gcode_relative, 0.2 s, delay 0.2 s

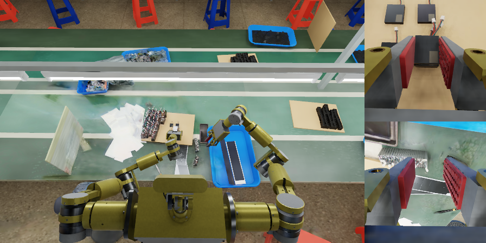R 495 -164 123, -7 41 -91, -99 -17 0, 30. L 627 41 36, 64 -5 -76, -8 -100 0, 23. Camera -151 -10 1369, 54 1 -84, 1 -100 0

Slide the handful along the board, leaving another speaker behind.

T1 G91 G1 X0.0 Y0.0 Z0.0 A0.0 B0.0 C0.0 S29.6
T2 G91 G1 X-3.2 Y-20.3 Z1.5 A0.0 B0.0 C0.0 S19.5
